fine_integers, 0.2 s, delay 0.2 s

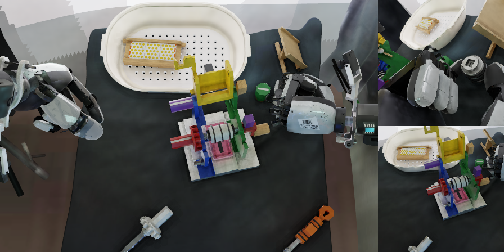R 577 -145 35, 78 25 -57, 31 -95 0, 29, tips 14 101 80, 16 46 85, 20 76 14, 36 76 4, 53 77 -6. L 394 204 188, 6 -97 -24, 67 22 -71, 32, tips 43 -99 62, 39 -41 65, 22 -65 6, 36 -66 -10, 51 -64 -22. Camera 148 15 843, 36 5 -93, 8 -100 -2
57714,-14550,3521,-26327,-4210,-13736,2942,1437,10146,8043,1639,4594,8516,1999,7606,1374,3588,7633,410,5279,7670,-584,39445,20397,18762,7241,20291,-15468,3216,4278,-9931,6180,3853,-4145,6453,2211,-6531,590,3596,-6599,-1001,5098,-6429,-2229

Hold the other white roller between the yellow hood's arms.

57825,-14900,6248,-26347,-4165,-13765,0,1436,10150,8044,1639,4593,8516,1999,7606,1374,3588,7633,410,5277,7669,-589,39441,20423,18749,7234,20302,-15465,3043,4279,-9880,6171,3848,-4205,6435,2211,-6531,589,3598,-6599,-999,5098,-6429,-2229
